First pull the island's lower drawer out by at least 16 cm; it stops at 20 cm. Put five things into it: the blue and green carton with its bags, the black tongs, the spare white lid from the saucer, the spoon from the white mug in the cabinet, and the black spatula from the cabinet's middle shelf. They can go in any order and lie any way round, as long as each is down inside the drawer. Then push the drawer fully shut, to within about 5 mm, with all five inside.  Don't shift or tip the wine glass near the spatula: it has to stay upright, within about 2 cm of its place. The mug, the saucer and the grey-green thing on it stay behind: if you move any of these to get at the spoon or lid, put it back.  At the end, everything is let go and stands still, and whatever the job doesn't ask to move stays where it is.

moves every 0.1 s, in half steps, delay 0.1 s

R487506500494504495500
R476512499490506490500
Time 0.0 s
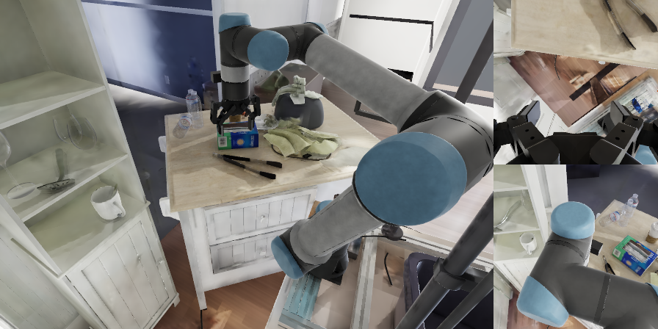C537 R496601424499600499592501539085

R438534493478514473500
R403554486467522457500
R367564453468526440500
R340568423470526427500
R343532372488518433500
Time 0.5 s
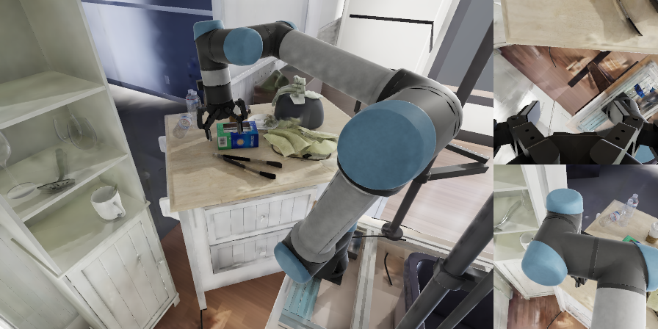C537 R485606422514598487594491532085

R354498335503508440500
R381464300518496453500
R406442281527486465500
R437426267530480478500
R461416261533474487500
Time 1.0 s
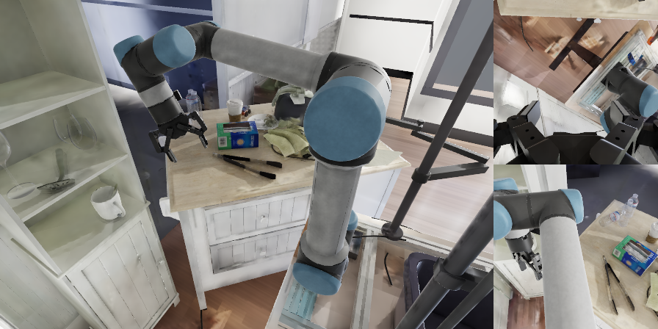C537 R464605398541591487589464528085

R491406261531470496500
R516398263529468505500
R544390272526466512500
R566384279522466517500
R590380291519464522500
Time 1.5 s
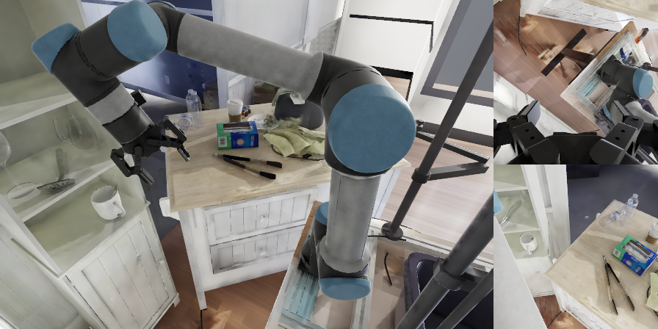C537 R463591363542590508584458535085

R609376302516464525500
R631374316512464527500
R650374328508464529500
R668376344505462529500
R682378358502462527500
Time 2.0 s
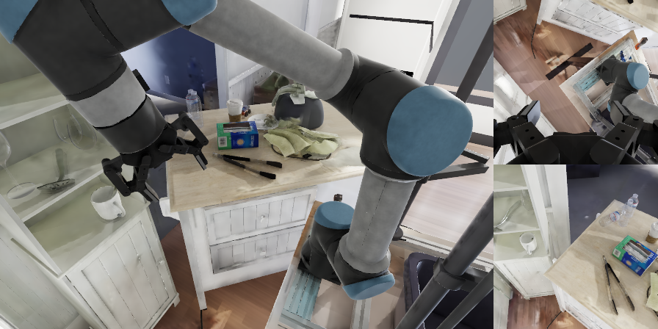C537 R481571330525594522581467549085

R699380378499462527500
R709384396498460526500
R715390420496462525500
R716396442495462524500
R684414464494468518500
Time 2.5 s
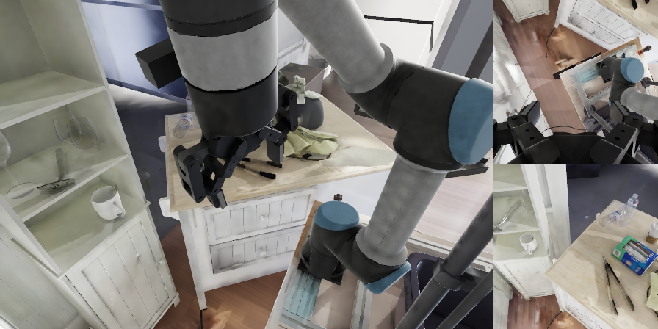C537 R511553313507597525573478565085

R650432482493474515500
R602456492495482509500
R562474497498490506500
R534486501499494502500
R517494501
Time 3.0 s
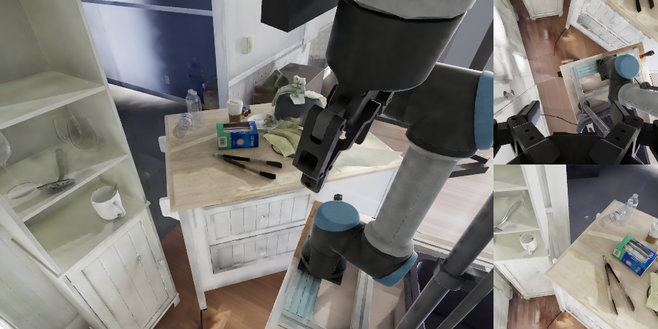C537 R529545310498597523567484573085

R509498502
R504500501
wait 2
R506500499
R508500496500496500500
R512500494
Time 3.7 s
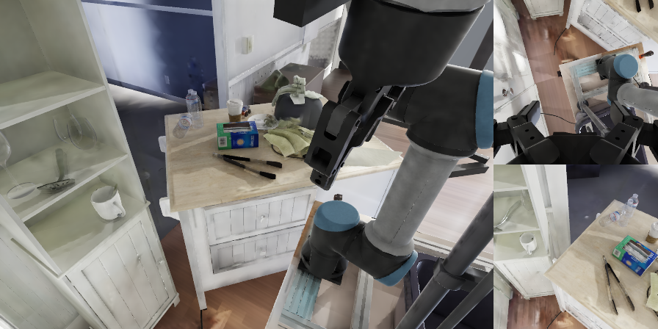C537 R530545311498597523566484573085

R513498493500494500500
R515496491500494500500
R515496491500494500500
R515498491500494500500
R515498491500494500500
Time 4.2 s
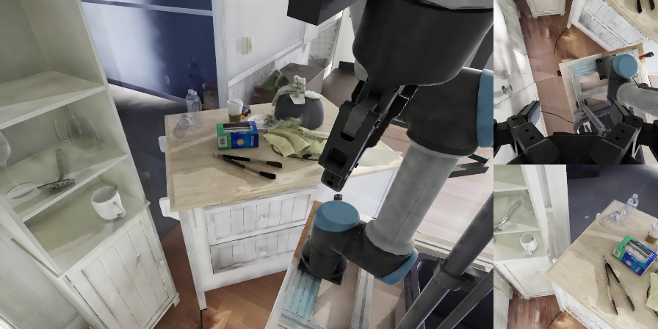C537 R532544310498597522564484575085

R516498489500492500500
R516498489500492500500
R514496488500492500500
R514498488500494500500
R514498488500494500500
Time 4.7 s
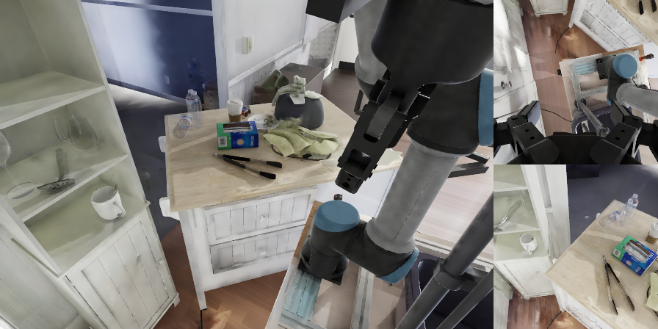C537 R535543309497597522561484578085

R514498488500494500500
R516496489500494500500
R516496489500494500500
R516496489500492500500
R516496489500492500500
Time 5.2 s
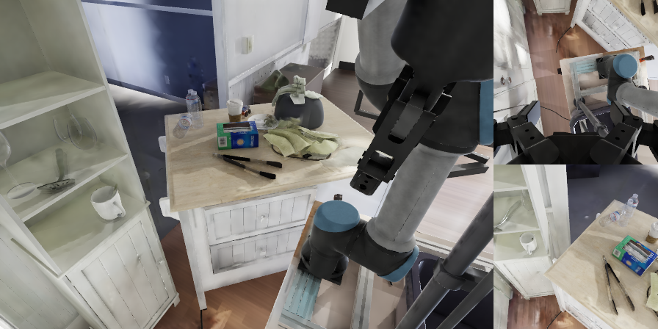C537 R537543307496598522558485580085

R516496489500492500500
R516496489503492500500
R517496491503492500500
R519496489503492500500
R523496487503490500500
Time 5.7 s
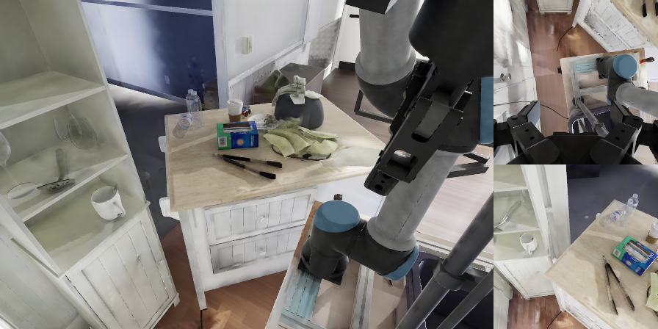C537 R540542306495598522555485582085

R523496487500490500500
R523496487500490500500
R521496489500492500500
R521496489500492500500
R521496489500492500500
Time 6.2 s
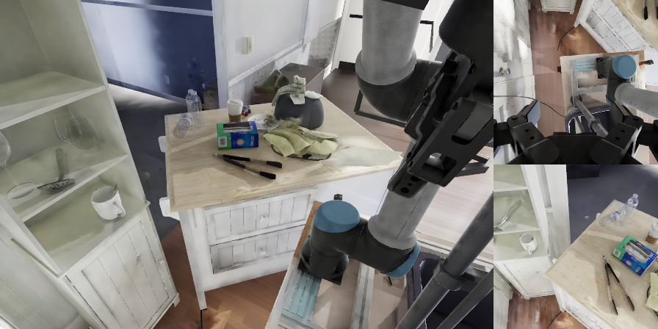C537 R544541305494597522551484585085

R521498489500492500500
R523498490500490500500
R523498490500490500500
R523496490500490500500
R523494490500492500500
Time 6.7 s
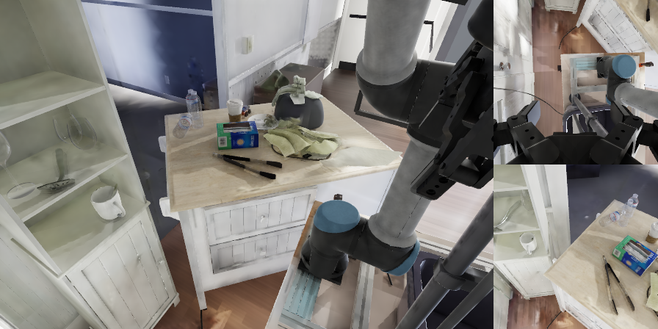C537 R547540304493597521547485587085

R520494490502492501500
R516496492503494500500
R516492492503494500500
R517488491501492498500
R519484492500492500500
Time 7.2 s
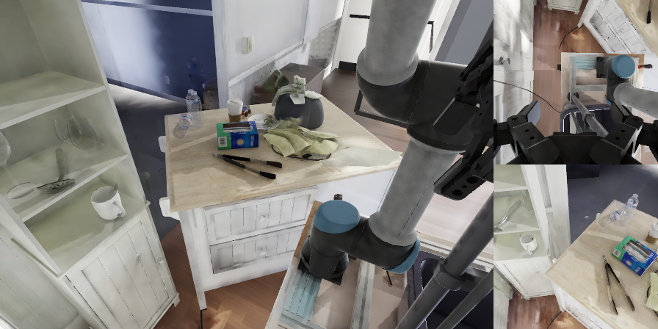C537 R551539303492597521543484589085

R522482491500492500500
R522480491500492500500
R523480493500492500500
R516486492500494500500
R510490493
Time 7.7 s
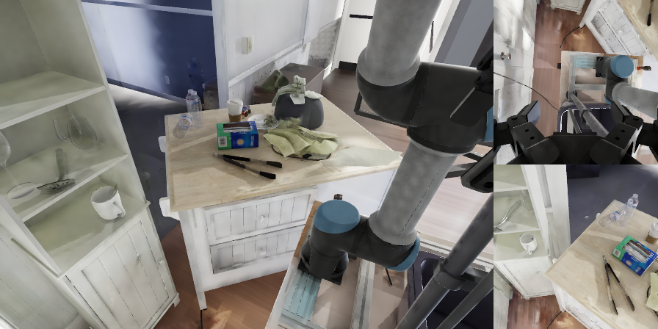C537 R555536302491597521539484591085

R505494494
R501496496
R500500500
R500500500
hold
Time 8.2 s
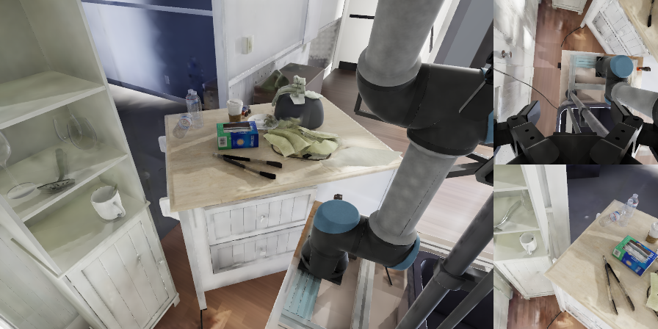C537 R556535302491597520538484591085

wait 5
R504496508499500502500
R512490517498500503500
R529474545494502505500
R546460571488502509500
R570442612483504512500
R588428645478504516500
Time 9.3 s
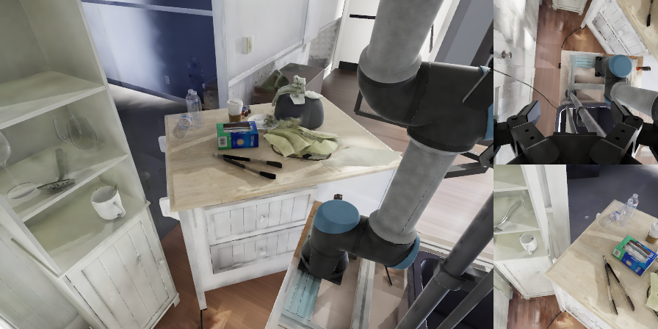C537 R559532306489598518539487591085

R603424678473504515500
R613424698471504515500
R619430713467502510500
R623436721467502507500
R617450729467494500500
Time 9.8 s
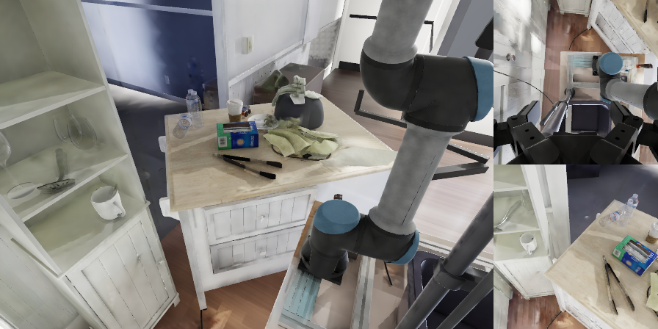C537 R574521332482598505541502591085

R612462735468488496500
R596478733472480494500
R570488688479480491500
R558498693480474490500
R535506704484468485500
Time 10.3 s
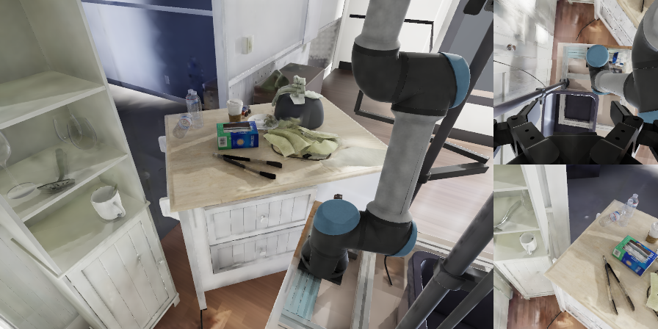C537 R591516368484598488534516592085

R520514724483462482500
R492524741486460479500
R469534751489458479500
R438542748491458478500
R412550743493456477500
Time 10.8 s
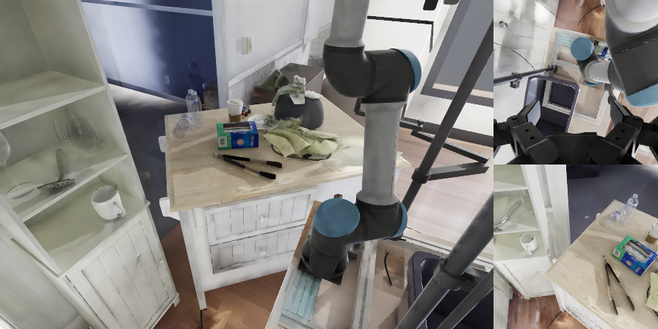C537 R593518398496598480519521596085

R382554730497454475500
R357558716501450473500
R333560695506446472500
R312560679512442471500
R290558652516438472500
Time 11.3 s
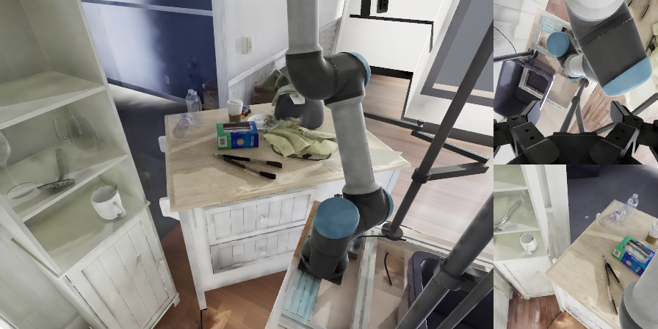C537 R574527435516597481495520598085

R276556631520436470500
R281546602521442473500
R294538579521448476500
R322532558516458479500
R349530546510464480500
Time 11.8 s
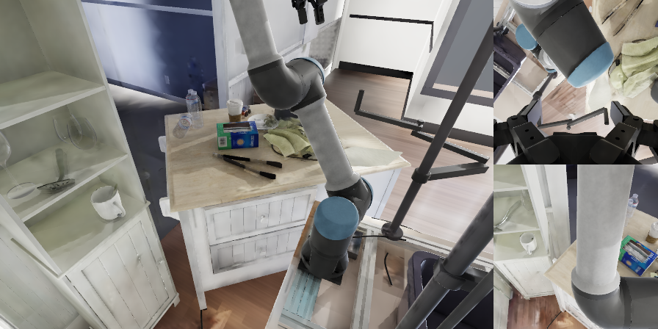C537 R545534451532595496471514595085

R371534537506470479500
R383540534503472480500
R369558533501468476500
R354574532499464472500
R337592526499460469500
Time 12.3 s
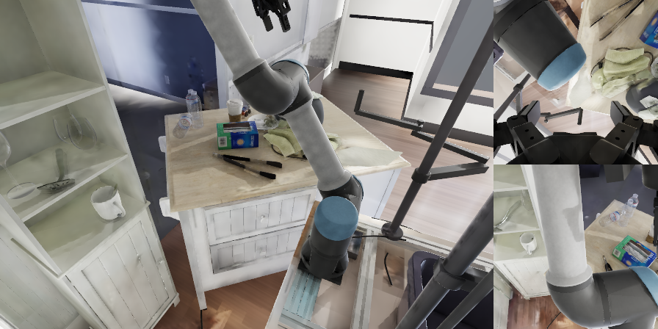C537 R524539457542591506457514589085

R327606518501456466500
R367586512501466473500
R408560505502476481500
R448536503500486490500
R473520502499492494500
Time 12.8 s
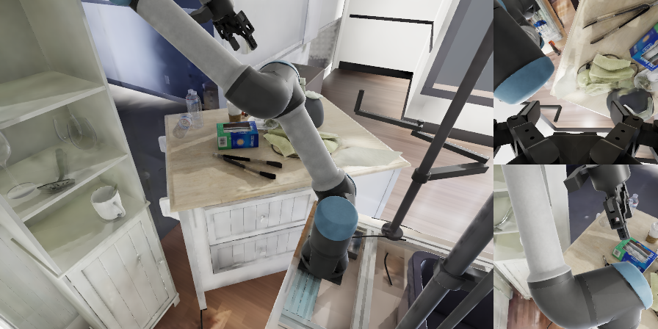C537 R503552460553584515444521580085

R487510500
R493506500
R497504500
R497502500
R500500500
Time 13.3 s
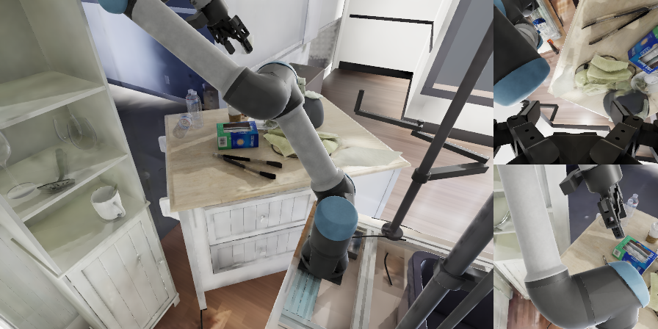C537 R501554460554583516442523578085

hold
hold
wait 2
R498508499498498499471
R491518498498496496471
R483552492495488491471
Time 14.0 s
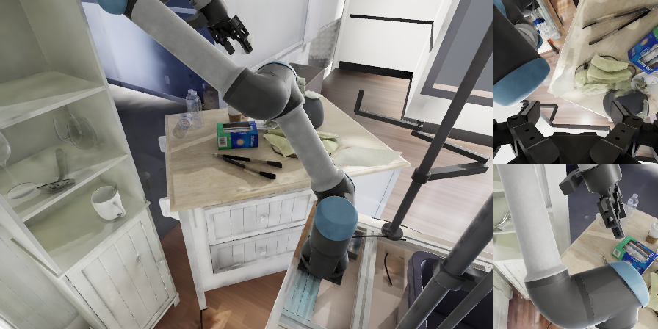C537 R500554461554582516442523578085

R477582485491480485490
R471622465486472482485
R470654447481466478500
R474682419477462477500
R477700399473460476500
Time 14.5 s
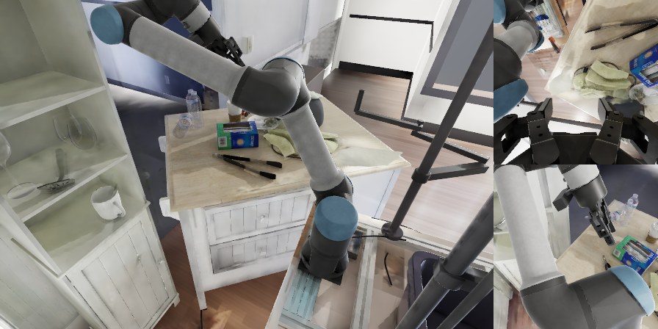C537 R496568457559579518436532570056

R484710379470460477500
R489714366467462477500
R499714360467462474500
R503714358467464474500
R512718363468464473500
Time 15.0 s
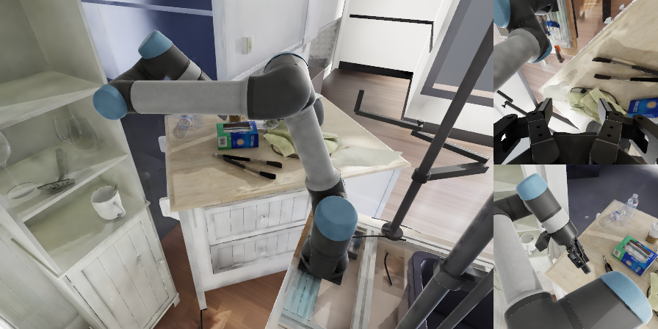C537 R492602438565573518429552547056

R517720367469464471500
R521726380472466468500
R524730390476466466500
R528738408481466463500
R531742423485466461500
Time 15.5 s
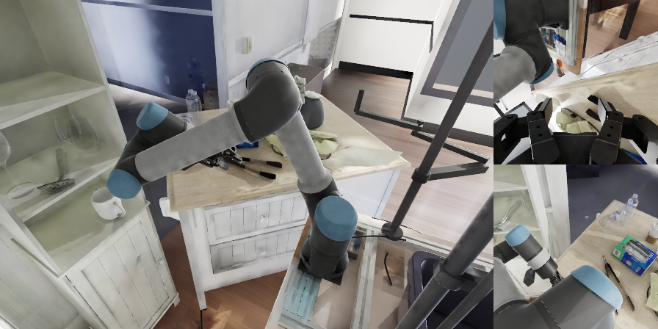C537 R494636419573565520432569525056

R535746441488466460500
R537750455490466460500
R539750472495464461500
R539752485498464463500
R541752499500462467500
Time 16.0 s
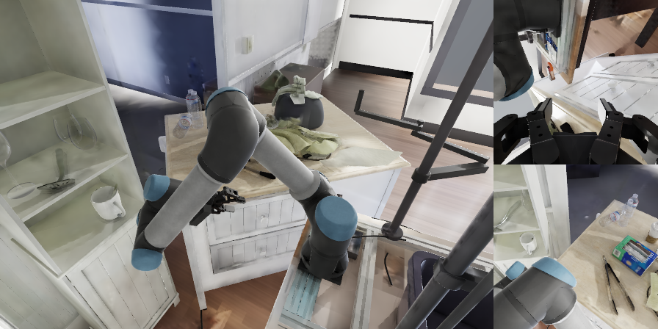C537 R498669412580552530443581511056

R541754509500462470500
R539754518501462476500
R540754523503462480500
R538754529502460484500
R539754535503460487500
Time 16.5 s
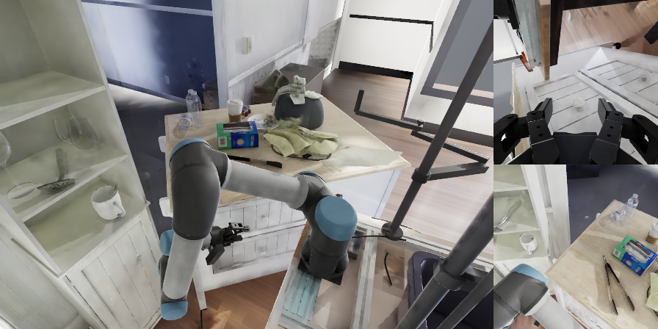C537 R503707413580540546454589502056

R541754542503458490500
R543752546502458494500
R548744549502460497500
R553734553502460497500
R547692547503468500500
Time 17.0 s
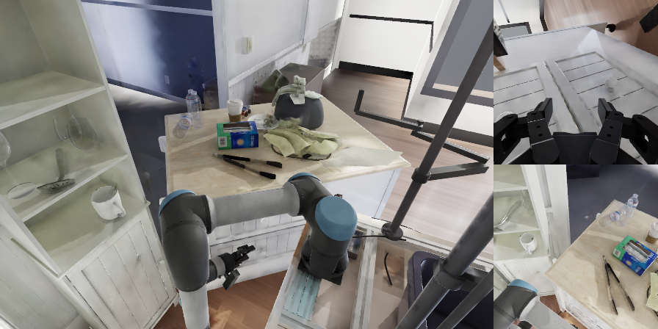C537 R509745419570536562459591494056

R542654540503474500500
R529600528500482500500
R518560519500490500500
R510532510500494500500
R504516505
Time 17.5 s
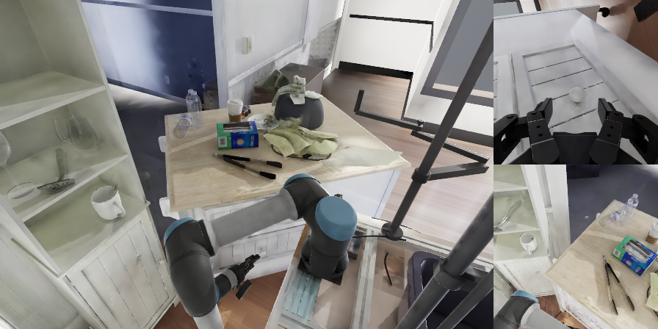C537 R514766424562535571461591490056

R502508501
hold
hold
hold
hold
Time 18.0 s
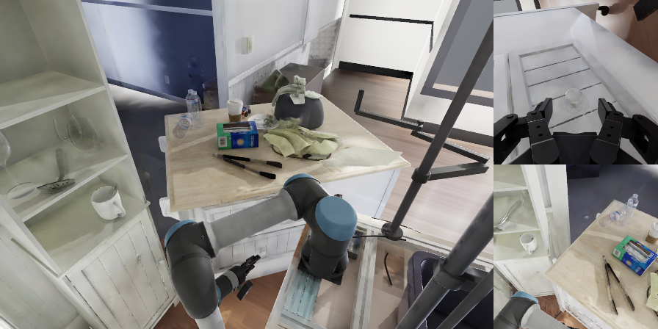C537 R514768424561535571461591489056

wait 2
R507502510500500500488
R514506521500500500488
R533514548500500500488
R550524573
R556526578
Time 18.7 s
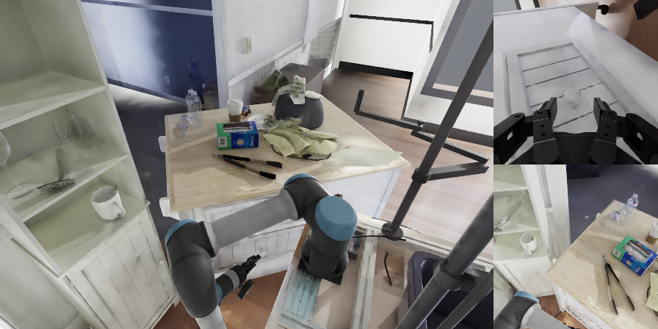C537 R516769427561535571460591489045

R557526574
R546522558
R537516544
R524510528
R517506518
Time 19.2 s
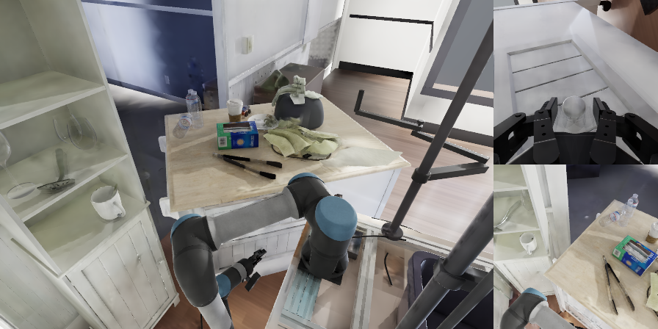C537 R523773436561535571460591489044

R510502510
R506500505
R505500504
R503500502
R503500502
hold
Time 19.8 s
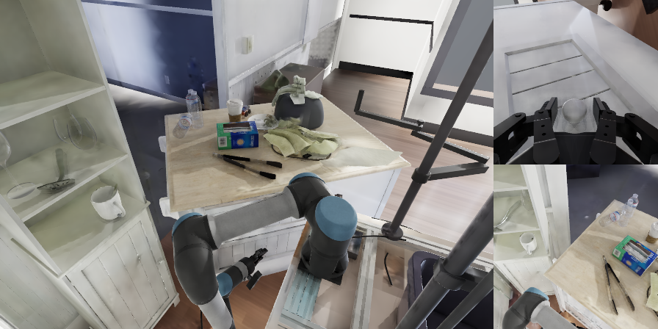C537 R524773438561535571460591489044

hold
hold
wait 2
R500498500500500500460
R500498500500500500460
R500498500500500500460
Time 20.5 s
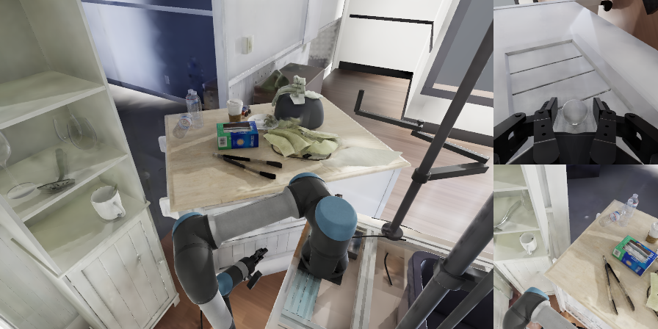C537 R524773438561535571461591489044

R498500499
R498500499500500500470
R498500499500500500470
R498500499500500500470
hold
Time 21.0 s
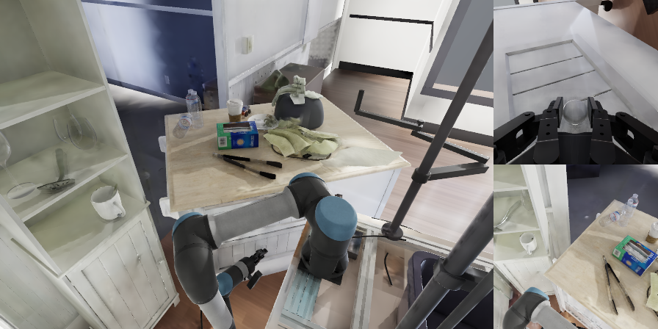C537 R524773438561535571461591489030

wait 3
R502500491
R503500482500502500490
R510500457498504499490
R516500437496508499490
R526500404496512499490
R533500379494514498490
R537500357491518498490
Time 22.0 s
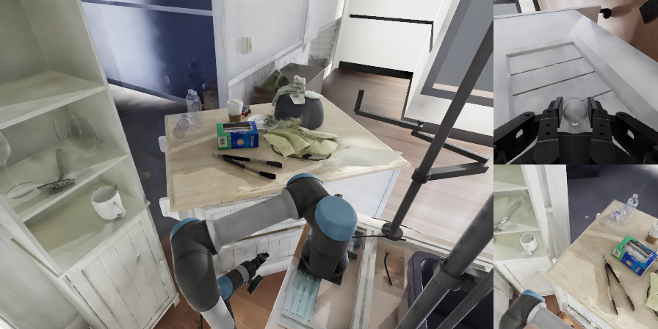C537 R527773429564535568461591489030

R541500345491520498490
R543500339491520498490
R544500334491520498490
R541500345491520498490
R538500355491518498490
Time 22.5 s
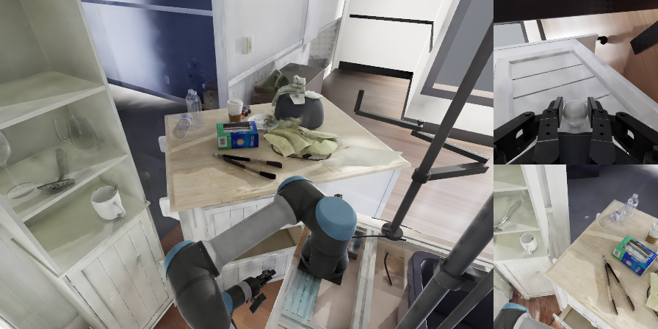C537 R532773409570537561461592490030

R529500384493514500490
R522500409494510501490
R513500440497508500490
R508500463
R503500480
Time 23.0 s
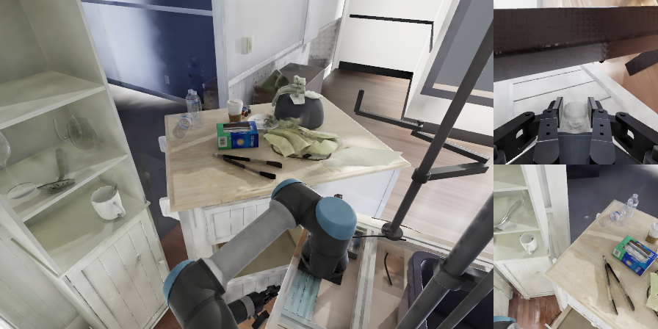C537 R537773392575538555461591490030

R501500488
R500500493
R499500494
R498500496
hold
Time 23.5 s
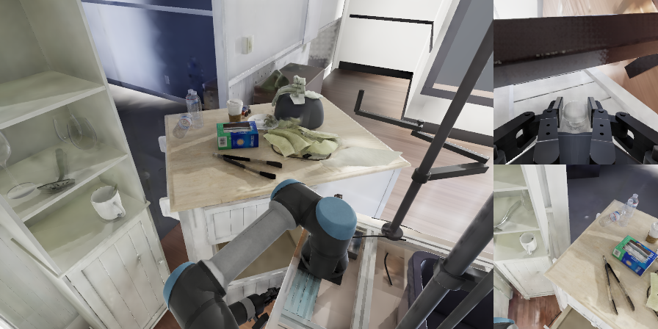C537 R537773391575538554461591490030

hold
hold
R497500500500498500522
R497500500500498500522
R497500500500498500522
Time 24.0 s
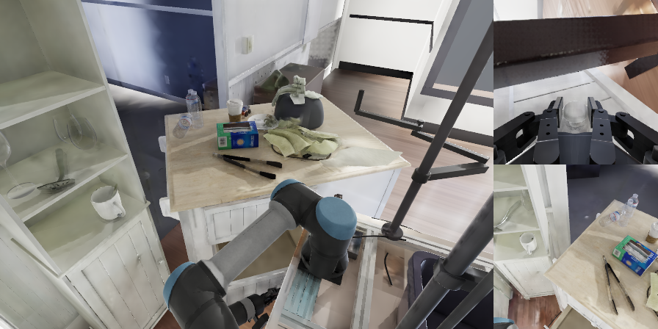C537 R537773390575538554461591490030

R497500500500498500522
R484494488499498504516
R471490475498498509500
R434466442494496521500
R401442412491496531500
